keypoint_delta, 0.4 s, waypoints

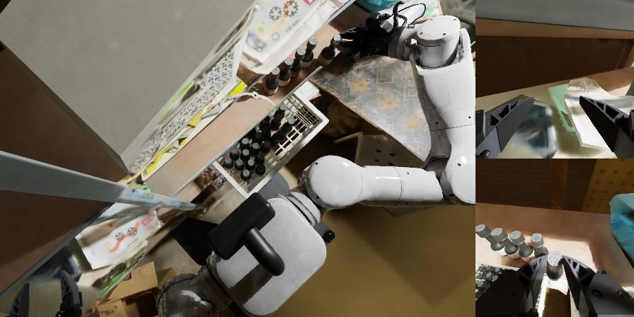R 306 718 494, -62 62 49, 62 0 78, 26. L -439 657 -158, -34 26 90, 94 1 35, 90. Camera 858, 0 98 19, 100 0 0

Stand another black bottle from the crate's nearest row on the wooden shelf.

R467508535511506507496506488
